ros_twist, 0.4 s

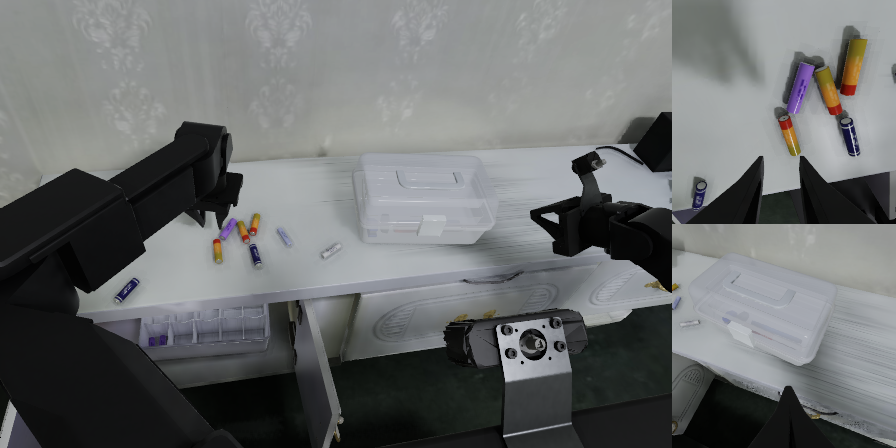R 506 -286 517, 77 27 -58, 34 -94 1, 0. L 650 219 400, 1 0 -100, -25 -97 0, 27. Base. Camera 80 194 1022, 64 -22 -73, -20 -97 12

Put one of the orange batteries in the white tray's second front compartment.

right_twist: {linear: {x: 0.000, y: 0.000, z: 0.000}, angular: {x: 0.00, y: 0.00, z: 0.00}}
right_gripper: {position: 0.000}
left_twist: {linear: {x: -0.023, y: -0.006, z: -0.103}, angular: {x: -0.01, y: 0.06, z: 0.50}}
left_gripper: {position: 0.028}
cmd_vel: {linear: {x: 0.000, y: 0.000}, angular: {z: 0.000}}
